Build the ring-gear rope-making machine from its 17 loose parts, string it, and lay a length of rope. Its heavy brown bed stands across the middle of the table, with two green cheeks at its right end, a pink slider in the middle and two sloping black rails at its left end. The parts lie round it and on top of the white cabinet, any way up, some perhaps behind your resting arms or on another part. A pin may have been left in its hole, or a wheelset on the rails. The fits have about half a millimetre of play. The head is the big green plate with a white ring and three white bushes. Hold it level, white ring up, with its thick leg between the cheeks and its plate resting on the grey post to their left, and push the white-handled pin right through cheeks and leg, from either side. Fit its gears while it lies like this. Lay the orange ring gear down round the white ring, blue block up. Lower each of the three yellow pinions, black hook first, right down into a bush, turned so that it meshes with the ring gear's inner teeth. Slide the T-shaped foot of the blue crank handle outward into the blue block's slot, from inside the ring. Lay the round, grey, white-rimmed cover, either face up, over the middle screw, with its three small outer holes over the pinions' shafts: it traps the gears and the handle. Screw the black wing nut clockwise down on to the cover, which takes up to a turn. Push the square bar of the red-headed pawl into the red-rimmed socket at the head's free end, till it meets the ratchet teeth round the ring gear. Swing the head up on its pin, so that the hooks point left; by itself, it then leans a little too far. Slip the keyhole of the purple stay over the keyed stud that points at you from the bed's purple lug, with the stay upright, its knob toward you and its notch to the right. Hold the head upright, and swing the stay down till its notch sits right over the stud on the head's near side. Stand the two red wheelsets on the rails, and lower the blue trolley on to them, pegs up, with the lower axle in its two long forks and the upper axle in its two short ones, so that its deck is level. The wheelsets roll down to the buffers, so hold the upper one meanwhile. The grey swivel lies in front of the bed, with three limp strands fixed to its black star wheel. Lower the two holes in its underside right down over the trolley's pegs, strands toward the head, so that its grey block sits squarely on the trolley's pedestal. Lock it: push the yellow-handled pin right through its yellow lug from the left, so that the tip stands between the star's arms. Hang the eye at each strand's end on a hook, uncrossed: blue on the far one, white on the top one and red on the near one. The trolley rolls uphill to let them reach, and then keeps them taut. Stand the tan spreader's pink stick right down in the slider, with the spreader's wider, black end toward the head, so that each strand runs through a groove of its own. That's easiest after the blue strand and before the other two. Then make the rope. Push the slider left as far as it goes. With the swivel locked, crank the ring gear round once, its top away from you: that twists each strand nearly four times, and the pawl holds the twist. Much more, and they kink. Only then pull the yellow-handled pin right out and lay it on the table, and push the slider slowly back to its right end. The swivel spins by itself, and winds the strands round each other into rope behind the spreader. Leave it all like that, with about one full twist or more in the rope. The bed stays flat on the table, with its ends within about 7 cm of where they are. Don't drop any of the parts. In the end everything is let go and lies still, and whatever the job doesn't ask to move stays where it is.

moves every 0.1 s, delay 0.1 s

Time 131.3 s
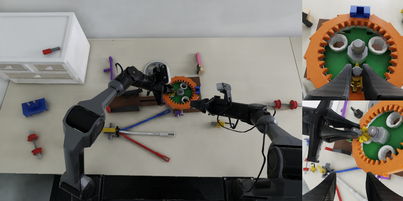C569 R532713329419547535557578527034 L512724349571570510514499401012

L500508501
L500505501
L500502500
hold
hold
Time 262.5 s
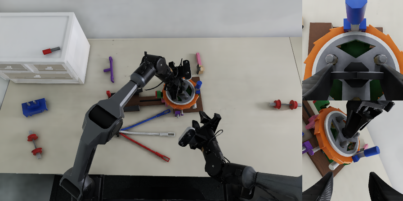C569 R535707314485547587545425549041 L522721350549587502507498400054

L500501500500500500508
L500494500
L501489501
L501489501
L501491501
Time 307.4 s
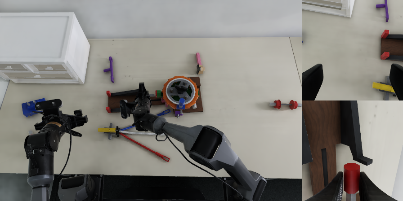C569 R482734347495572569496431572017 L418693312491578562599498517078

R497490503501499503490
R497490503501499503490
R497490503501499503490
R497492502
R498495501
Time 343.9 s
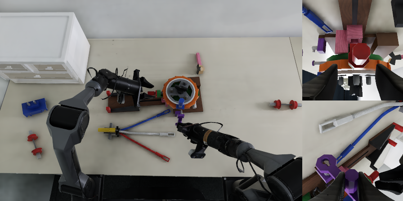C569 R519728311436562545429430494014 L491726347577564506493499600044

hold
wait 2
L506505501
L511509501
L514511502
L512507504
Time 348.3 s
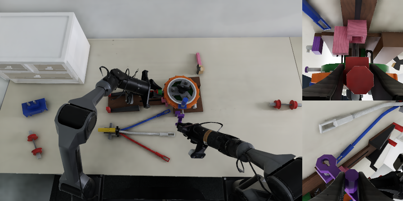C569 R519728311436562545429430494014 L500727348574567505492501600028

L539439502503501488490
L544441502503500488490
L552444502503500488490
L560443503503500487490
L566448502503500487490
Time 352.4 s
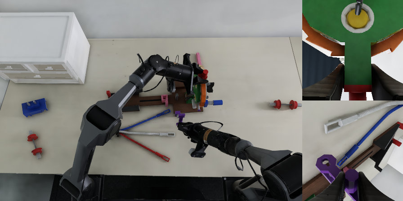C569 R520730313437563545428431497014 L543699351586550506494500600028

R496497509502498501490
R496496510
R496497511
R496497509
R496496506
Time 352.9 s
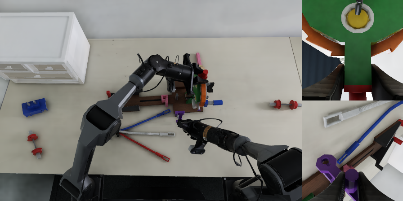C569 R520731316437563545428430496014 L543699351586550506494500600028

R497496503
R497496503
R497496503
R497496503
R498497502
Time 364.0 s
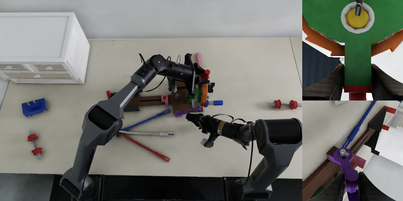C569 R529734323421544543448415493015 L545700351586550506494500600028

R502502500
R501502500
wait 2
R501501500500500501514 L500500500500500500515
R501501500500500501512 L500500500500500499515
R499499500500500501505 L500500499499500500510
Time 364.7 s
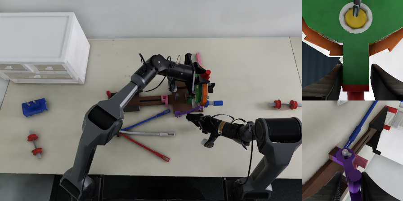C569 R530735323422545543448415495024 L545699352586550507494498600037

R498497500 L500502496
R498497500 L499503496497500500500
R498497500 L499503496
R498497500 L499503497
R498497500 L500502497
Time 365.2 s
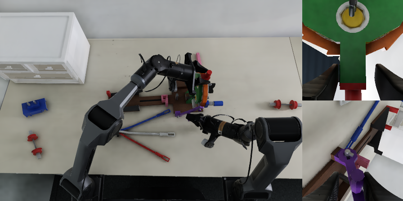C569 R530735323422545543448415495027 L545699352587549507493498600042

R498497500
R498497500
R498498500
R498498500
R499498500
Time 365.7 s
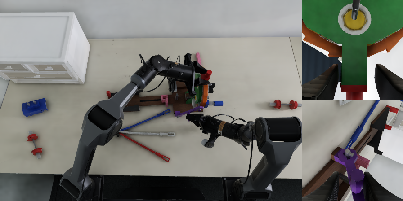C569 R530735323422545543448415495027 L545700351587550507493499600042

R499498500
R499498500
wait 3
R510493495 L488493499
R518488490 L478487498
R518488491 L480487498
R518495492501500498500 L479492502502501502500
R518500494501500497500 L481498504504501504500
R519502496502500496500 L482502504504501505500
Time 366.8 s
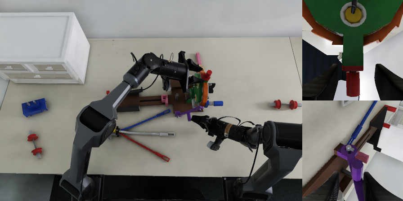C569 R536733320422545544449414497027 L538695351587549508492499600042

R517503497502499495500 L483504504505501505500
R514503497502499495500 L485504503504501504500
R512503497502499496500 L488504503504501504500
R511503498502500496500 L489503502503501504500
R511503498502500496500 L490503502503501504500
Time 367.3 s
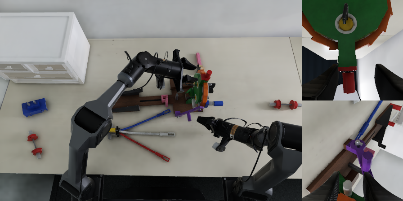C569 R541734319424547545446416497027 L533695353585552510492494600042

R511503498501499496500 L490503502503501503500
R510503498501499496500 L491503502503501503500
R507502498501499497500 L493503501502501503500
R505501499501499497500 L496503501
R503501500501499497500 L497503500
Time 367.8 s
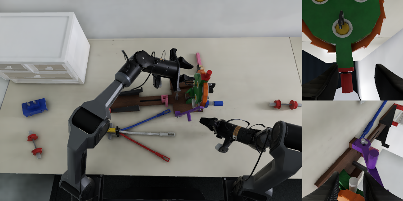C569 R544735319425548545444417497027 L530695354583554511492491599042

R503501500 L498502500
R503501500 L498502500
R502500500 L498502500
R502500500 L498502500
hold
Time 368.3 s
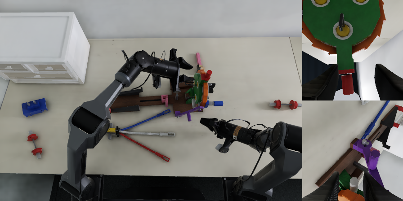C569 R544735318426550545443418496027 L529696353583555511493491599042

hold
hold
R514506501500503497509 L488502505504500503486
R528512501500505494509 L476504510508500507486
R538517501499507491505 L466506514511500510493
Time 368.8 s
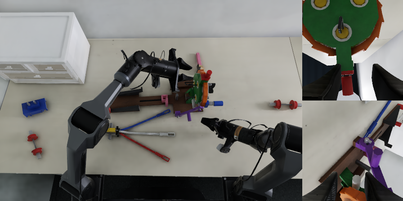C569 R547735319428551547441419497033 L528696354582557512494489599032

R535515505497510493500 L461507515513501512500
R530512510495513496500 L459508514513501513500
R523508512495513499500 L462507512512501512500
R521504517496516501500 L461507511511501512500
R521500521496518502500 L460507511511502513500
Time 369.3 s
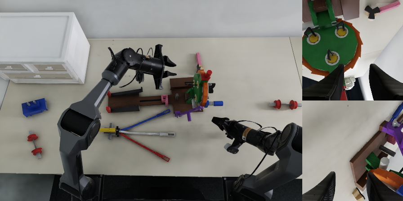C569 R559740321439558554435424509035 L512699359572566520499472596029

R520499522497517502500 L461506511511501512500
R519496523497517503500 L459506510511502513500
R518494524498517504500 L458506509511502513500
R516493523498517504500 L459505509510502513500
R515492522499517505500 L458504508510502514500
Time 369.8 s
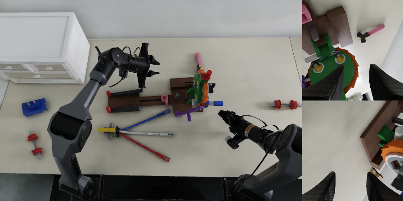C569 R567739328451559563442423527035 L495701362561574527508460591029

R513490522499517505500 L457504508510502514500
R512490521500516506500 L458504507510502514500
R512489521500516506500 L457503506509502514500
R512488521500516507500 L456503505509502515500
R511488520501516507500 L457502504509502515500
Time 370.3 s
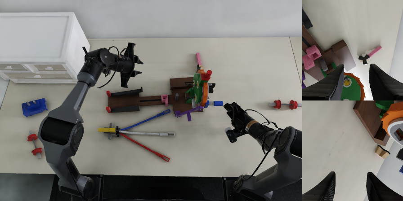C569 R572737334461558572455420541035 L478702364547581534519453586029

R510487520501516508500 L456502503508503515500
R510487519501516508500 L455501502508503515500
R510487519501515508500 L457501502508504515500
R510486518501515509500 L457501500507504516500
R510485518502515510500 L456500499507504516500
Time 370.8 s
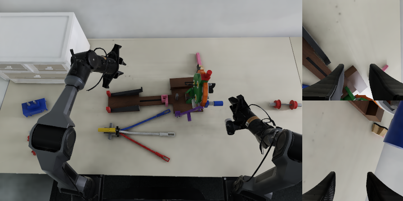C569 R576733340472555578473417549035 L460703363532586539533451581029

R509485517502514510500 L457500498506504516500
R509485516502514510500 L456499497506504516500
R509485516502514510500 L456499496505504517500
R508485515503514510500 L458499495504504516500
R508485514503514511500 L457498494504504516500
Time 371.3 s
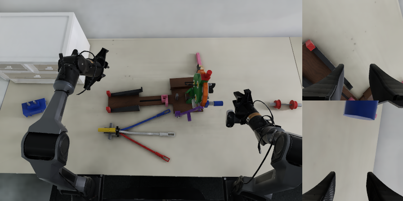C569 R580729345481552583494415552035 L442703361516589543547455576029

R508484514503514511500 L457498492504505517500
R507484513503513511500 L459497492503505516500
R507484513503513511500 L459497491502505517500
R507484513504513512500 L458497490501505517500
R506484512504512512500 L460498489501505516500
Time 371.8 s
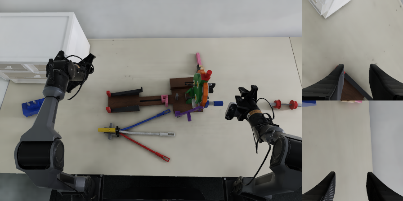C569 R583725348489548587515414550035 L425702356500590544560465572029

R505484511504512512500 L460500487500505516500
R505483511504512512500 L460501486499505517500
R505484511504512512500 L461501486498504516500
R505484510504512513500 L461502485497504516500
R505484510504512513500 L461504483496504516500
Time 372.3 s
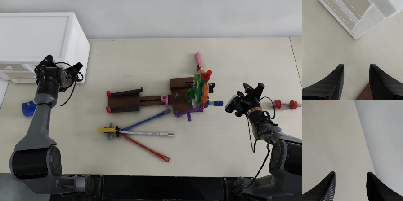C569 R585721350497545589536417543035 L409702349483589541570482569029

R504484509504511513500 L462505482495505515500
R504484509504511513500 L463507481494505514500
R503485508504511514500 L464509480493505514500
R503485508505511514500 L465511479492504513500
R503485508505511514500 L466514478490504512500
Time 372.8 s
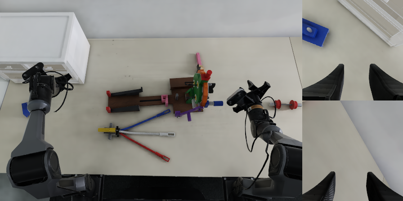C569 R587717352503542591556424534035 L393705339468589533575503566029

R502485508505510513500 L468516477489503511500
R502484507505510513500 L469518476489503510500
R501487506504507510500 L479514484492503507500
R501488506504507510500 L482518484491502505500
R500487506504507511500 L482523482490502504500
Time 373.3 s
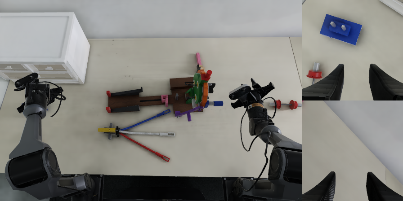C569 R588714353509540591571433523035 L382710329457588521575522562029

R500486506505508513500 L478529477487502504500
R500488506504506510500 L484523483490502503500
R500488506504507510500 L486524482490501501500
R499488505504507511500 L487527479489501500500
R499487505505508513500 L486532474486500500500
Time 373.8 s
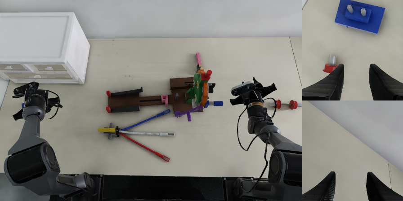C569 R589712354512539591581443514035 L375718320454588508574533558029

R499488505504506510500 L490525482490501500500
R499489505504506510500 L491524481490501500500
R499488505505507512500 L491526476489501499500
R499488505505508514500 L490531470486501499500
R499489505504506510500 L493525478489501499500
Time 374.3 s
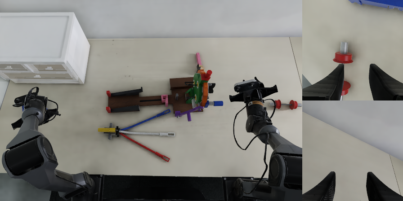C569 R589710354516538591589455504035 L370728309454589493574542552029

R499490505504505509500 L494522480490501498500
R499490505504505509500 L496520481492501498500
R499490505504505509500 L496520479491501498500
R498490505504504508500 L497518482492502498500
R498491504504503506500 L498515486494502498500
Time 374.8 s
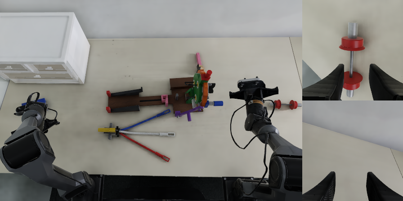C569 R590709354518538591594466495035 L368735300456588481575548546029

R498491504503503505500 L499513489495502498500
R498492504503502505500 L499512491495501498500
R498492504503502503500 L500510494497501499500
R498491505504505509500 L500508496
R498490505505508515500 L501506498
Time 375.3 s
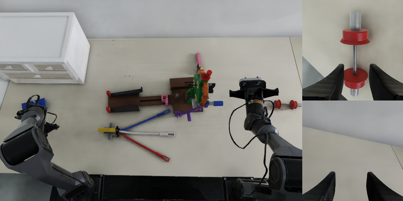C569 R590708354519538590596473491035 L367738296457587477576549543029

R499489505506511520500 L501505500
R499489504506512521500 L501505500
R500491504506512521500 L501505500
R500492503506513522500 L501505500
R500494503506513522500 L501503500
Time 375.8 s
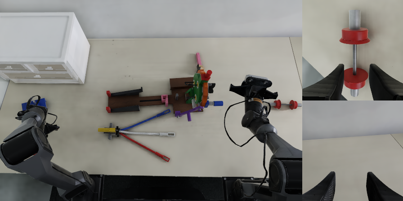C569 R590707354524539589597498475035 L367738296457587476576549542029

R499495504506513522500
R501496504506513521500
R501498504505513521500
R500499504504509514500
R498499504502505508500
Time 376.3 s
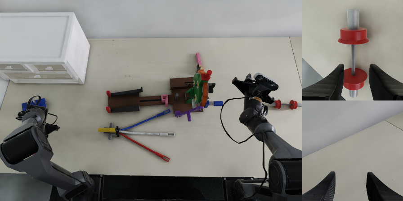C569 R591706354529540587587527458035 L367739296457587476576549542029

R497499504501501503500
R497498504
R497499504
R497498504
R498499504
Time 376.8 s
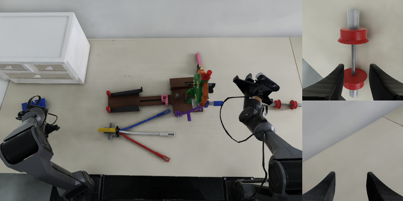C569 R591706354530541586584532456035 L367739296457587476576549542029

R498500502
R499501501
hold
R502504500501505506500
R504506500502510512500
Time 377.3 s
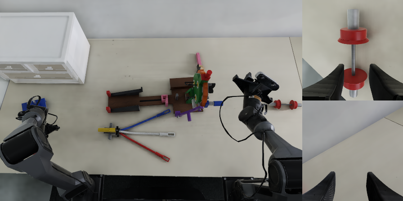C569 R591706355530541586584532456035 L367739296457587476576549542029

R507510499502514517500
R511511498503517518500
R514514498503519517500
R517516497502520516500
R522520496502522515500
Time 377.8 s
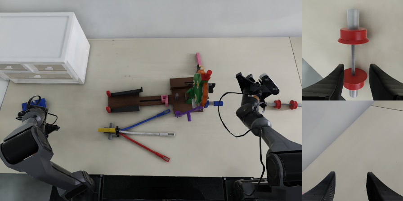C569 R593711355536547581565549442035 L367739296457587476576549542029

R525523494501523513500
R529527491500523510500
R531529488498524507500
R526520490499518504500
R527520488499518503500
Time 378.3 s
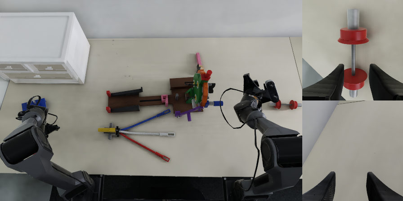C569 R600722353549555568538556427035 L367739296457587476576549542029

R529523485498520503500
R525519487498517502500
R525520484498518501500
R524519483498517501500
R524519482498517501500
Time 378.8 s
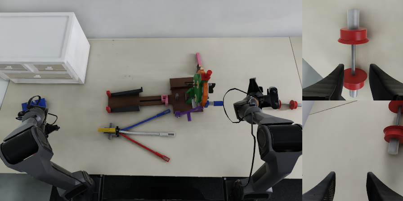C569 R608732348560559554519554418035 L367739296457587476576549542029

R519512486499513500500
R516509487499511500500
R514507488499510499500
R514508487499510499500
R514507488499509499500
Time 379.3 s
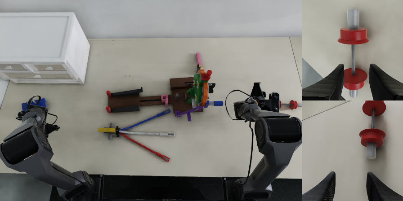C569 R613737344566561543507552415035 L367739296457587476576549542029

R513505489500509499500
R512504490500508499500
R511504490499508499500
R511504490499507499500
R510503491499506499500
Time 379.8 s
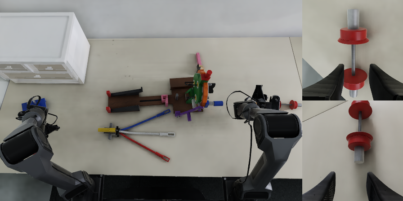C569 R615740341569562537500551414035 L367739296457587476576549542029

R509502492499505499500
R508500494500504499500
R507499495500503499500
R507498495500503498500
R507498495
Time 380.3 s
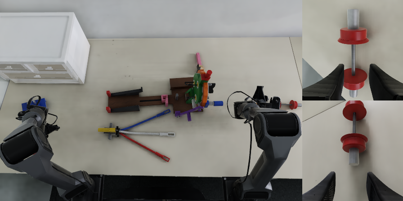C569 R616741341570563535497551414036 L367739296457587476576549542029

R506498495
R505499496
R503500497
R502500498
hold
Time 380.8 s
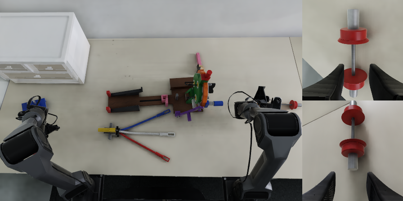C569 R617741340572561533496551414036 L367739296457587476576549542029

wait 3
L495507498499500502500
L492512496498499503500
L490514495498499504500
L493509496499499503500
L494508497
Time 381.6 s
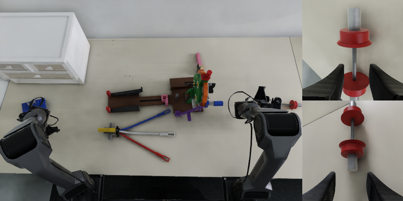C569 R617741340572561533496551414036 L366742295455585474575552541029

L494508498
L494508498
L495508498
L496506498
L496506498
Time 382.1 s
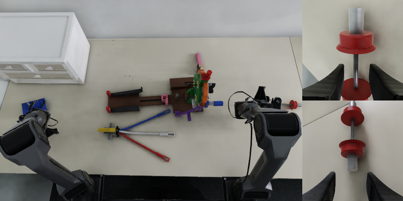C569 R617741340572561533496551414036 L364746294454585474574553541029

L496506498
L496505498
L497503499
hold
hold
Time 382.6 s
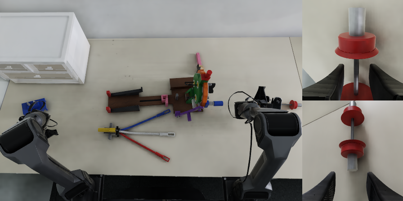C569 R617741340572561533496551414036 L363747293454585474574553541029

hold
L499500500500500500472
L500500500500500500472
L500500500500500500487
hold
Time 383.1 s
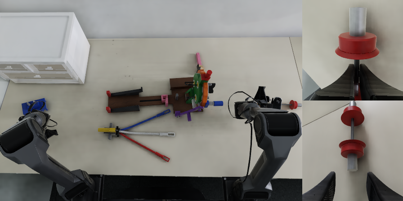C569 R617741340572561533496551414036 L362748293454585474574553541005

L500500500500500500495
L500500500500500500495
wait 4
L500487500
L499475500
L506462512503501499495
L513454525506501497495
L524454538510502494495
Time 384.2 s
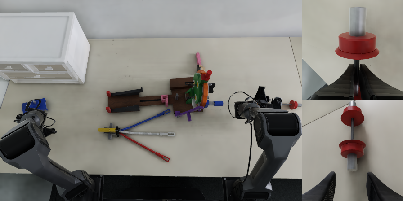C569 R617741340572561533496551414036 L363741294455586475575552541006

L533456546512505491495
L540459547513508489495
L544459546514510487495
L542464539512510488495
L539468533511510489495
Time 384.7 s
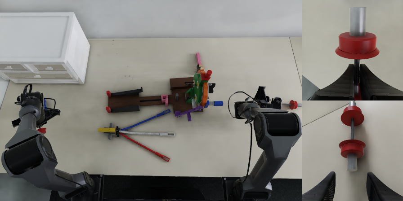C569 R617741340572561533496551414036 L376725312465593494584534542006

L536472528510509491495
L526479520507507493495
L527479520507507493495
L530478522507509492495
L536476525509510491495
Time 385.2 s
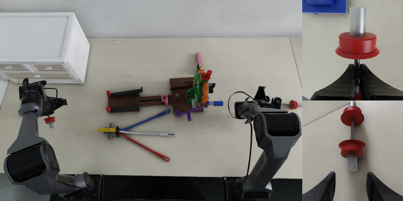C569 R617741340572561533496551414036 L387717321476597506591520536006

L529480520508508493495
L531481519507508493495
L535481520507509492495
L541480523508511490495
L532483518506509492495
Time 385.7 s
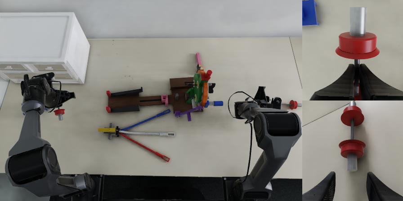C569 R617741340572561533496551414036 L399712329488598515596508528006

L533486518505509492495
L537488518505510491495
L544490521505511490495
L535493516503509492495
L535499515501507491495
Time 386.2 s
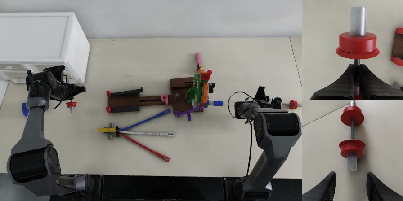C569 R617741340572561533496551414036 L413709335501598521599496516006

L537505515499507491495
L543509517499508490495
L534505514500506492495
L532510512498505493495
L532515512497504493495
